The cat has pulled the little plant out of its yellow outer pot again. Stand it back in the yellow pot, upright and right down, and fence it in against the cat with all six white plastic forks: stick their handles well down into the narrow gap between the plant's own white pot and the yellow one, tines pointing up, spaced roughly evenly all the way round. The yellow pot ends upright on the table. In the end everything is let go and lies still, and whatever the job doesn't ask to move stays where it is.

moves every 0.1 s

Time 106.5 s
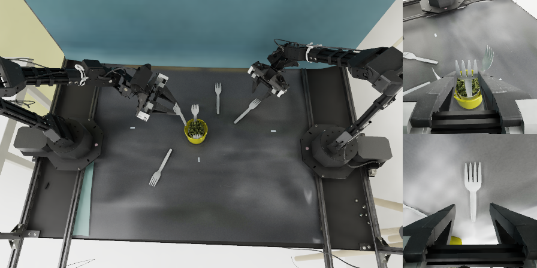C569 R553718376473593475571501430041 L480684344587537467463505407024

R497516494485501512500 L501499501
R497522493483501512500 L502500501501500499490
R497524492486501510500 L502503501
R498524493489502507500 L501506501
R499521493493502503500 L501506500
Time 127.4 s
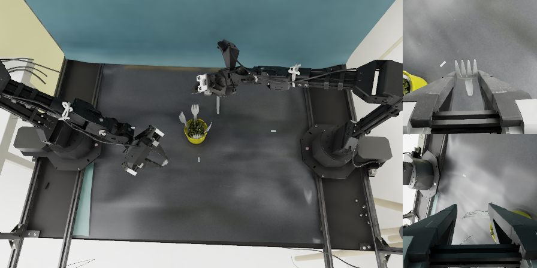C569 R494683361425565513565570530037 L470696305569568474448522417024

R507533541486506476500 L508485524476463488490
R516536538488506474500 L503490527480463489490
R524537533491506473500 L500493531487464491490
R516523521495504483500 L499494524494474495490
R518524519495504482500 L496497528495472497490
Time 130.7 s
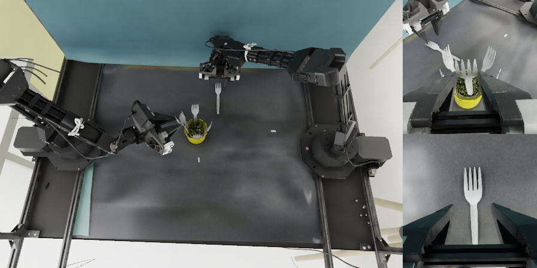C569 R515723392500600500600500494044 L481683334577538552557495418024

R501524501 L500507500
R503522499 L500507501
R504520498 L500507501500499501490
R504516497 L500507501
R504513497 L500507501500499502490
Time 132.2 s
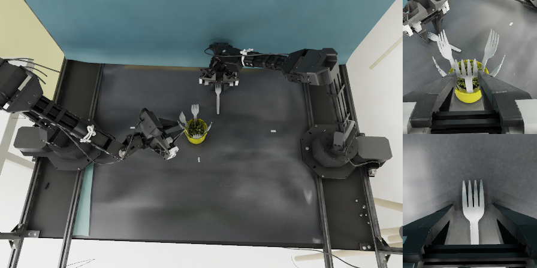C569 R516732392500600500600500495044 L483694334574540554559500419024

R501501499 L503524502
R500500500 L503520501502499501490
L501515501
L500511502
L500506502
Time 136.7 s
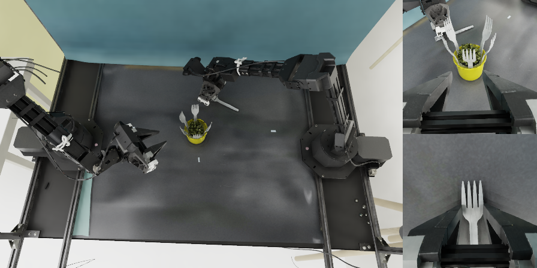C569 R510732382500600501555499584023 L468687323573540556560503420037

R498499498
R499499499
hold
hold
R499498500
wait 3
R500499500499499500519
R499498500500499500519
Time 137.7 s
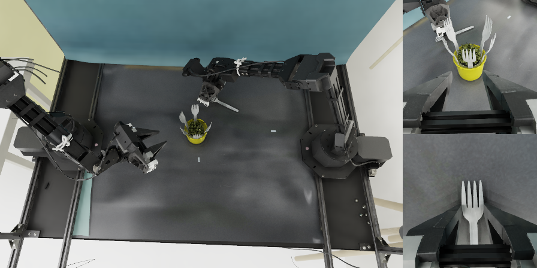C569 R510732381500600501554499584032 L468687323573540556560503420037

R499499501500500500516
R499499502
R499499502
hold
R499499502
R498494501
R500489501
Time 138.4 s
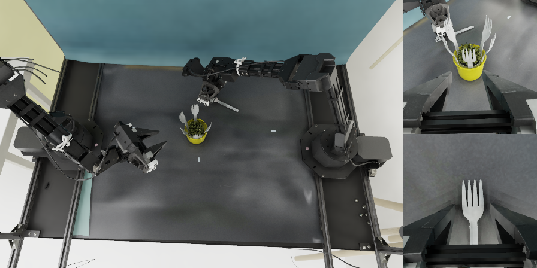C569 R510732381501600500554499584041 L468687323573540556560503420037

R506477497498500496500
R511466495497500493500
R504463498495500491500
R495466504494500491500
R491477505495500491500
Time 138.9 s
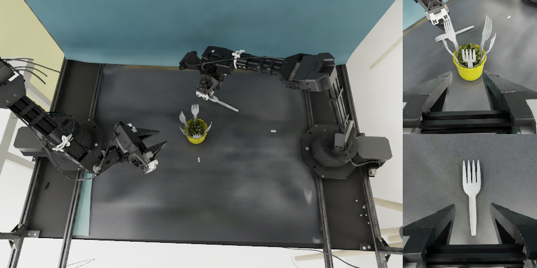C569 R511720381513599494553499584041 L468687323573540556560503420037

R492490505495500491500
R493495505496500494500
R494497504497500496500
R497499503
hold
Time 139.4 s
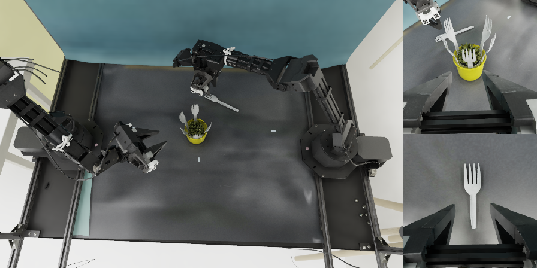C569 R508718382520597489553498585041 L468687323573540556560503420037

hold
hold
hold
R503505500496500494500
R505510500492501486500
R507515499489501481500
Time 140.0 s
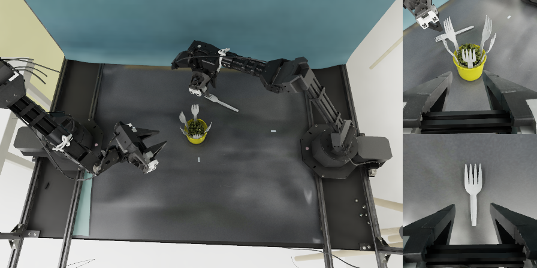C569 R508720382529594483553499585041 L468687323573540556560503420037

R508517499488501479500
R507522500492501486500
R506525500496501493500
R503520502
R502515502
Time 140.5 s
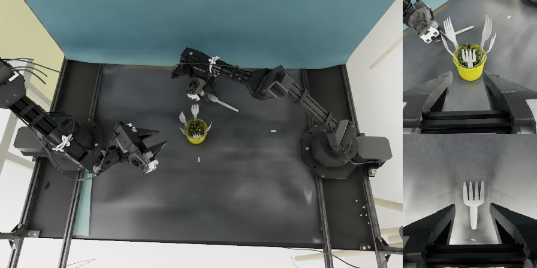C569 R509730381543587475553498585041 L468687323573540556560503420037

R503510502
R504507501
R505505501
R504503501
R505502501
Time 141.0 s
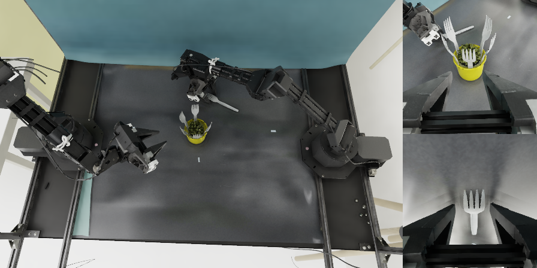C569 R509732381542587475553498585041 L468687323573540556560503420037

R504501501
R504500500
R504501502
R503500501
R502500501
hold
R502500501
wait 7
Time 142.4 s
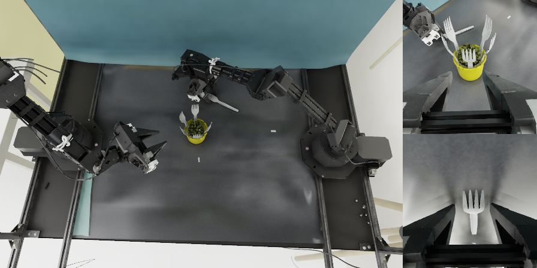C569 R510732381543587474553499585042 L468687323573540556560503420037

R501500501500500500460
R501500501500500500460
R500500501501500500472
R501500501500500500477
R500500501501500500477
R500500501501500500477
R500499501
R500497501
R500491501
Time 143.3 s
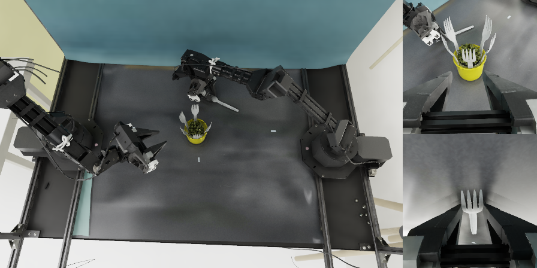C569 R510732381543586474553499585024 L468687323573540556560503420037

R500485501
R495471498493496510490
R489458496485491520490
R488448491478487531490
R491447485474486537490
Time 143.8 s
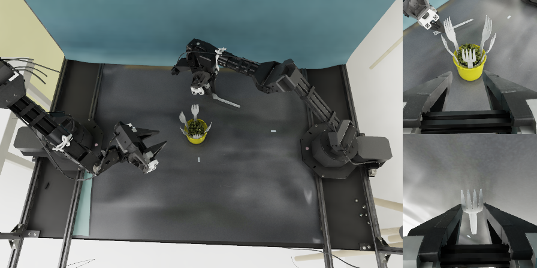C569 R509722379528587460539527588024 L468687323573540556560503420037

R492450480475486541490
R491452477477487544490
R490454478482490546490
R489453479486493548490
R490458484492500548490
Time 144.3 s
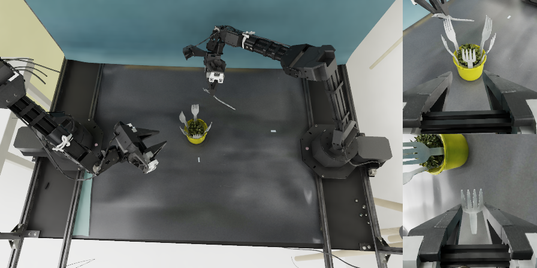C569 R507705371481576438490562578024 L468687323573540556560503420037

R492461489496506547490
R496465491501510543490
R499467491504513541490
R500464480509509540490
R500459469514504540490
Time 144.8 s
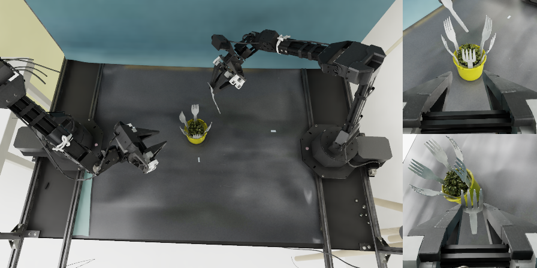C569 R508692366432552448463537585024 L468687323573540556560503420037

R495456457516496537490
R491456449517491535490
R490475451513489526490
R492493459508490518490
R495504477502495509490
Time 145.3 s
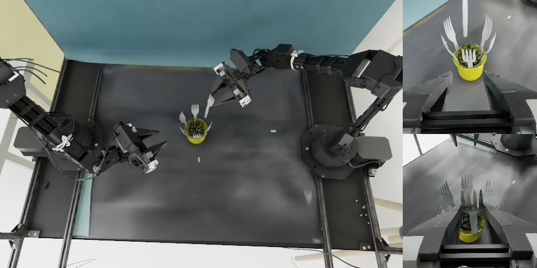C569 R506681349421534449444496583024 L468687323573540556560503420037

R496506489498498504490
R496504495
R496504496
R497504496
R496503496
R496504496
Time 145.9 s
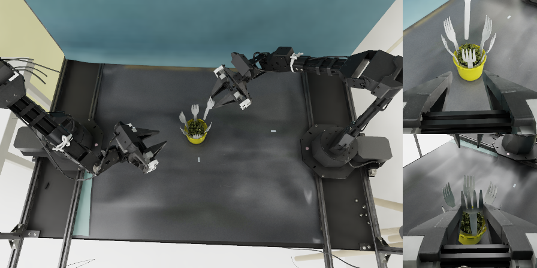C569 R506682348421532449444495583024 L468687323573540556560503420037

R497503496
R497502496
R498501497
R498500498
hold
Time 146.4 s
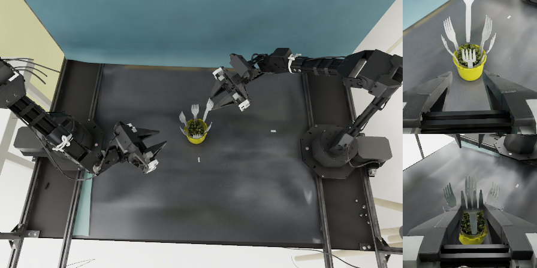C569 R505683347421531447444497583024 L468687323573540556560503420037

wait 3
R500498501
R500498500500501499490
R500500501
R500502501
R500503500500500499490
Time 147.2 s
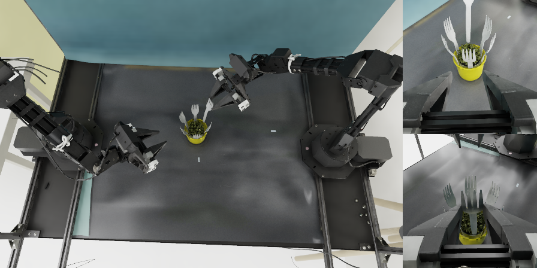C569 R505683347421532448444498583024 L468687323573540556560503420037

R500505501
R499506500
R499506500
R499506501500500500490
R499506501499500499490
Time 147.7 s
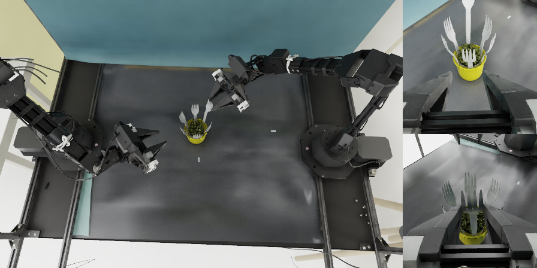C569 R505685347421532447444499583024 L468687323573540556560503420037

R499506500
R500506500
R500505500
R500506501
R500506500500499499490
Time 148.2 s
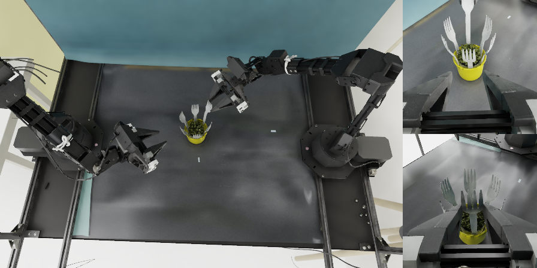C569 R504687347422532447444500583024 L468687323573540556560503420037

R500508500
R500511500
R499512500499499500490
R498519500
R497522501497499500490
